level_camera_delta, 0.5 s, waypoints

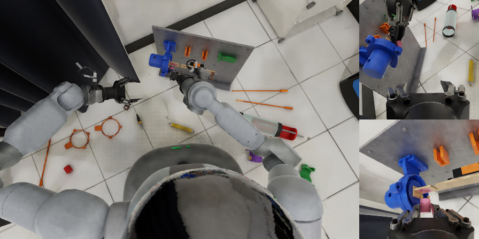R -32 947 387, -36 72 59, 81 56 -19, 22. L -173 975 312, 74 62 28, 2 39 -92, 71. Camera 1268, 0 98 18, 100 0 0

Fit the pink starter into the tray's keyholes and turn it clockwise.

R500498505502501501478 L499501500500500500499
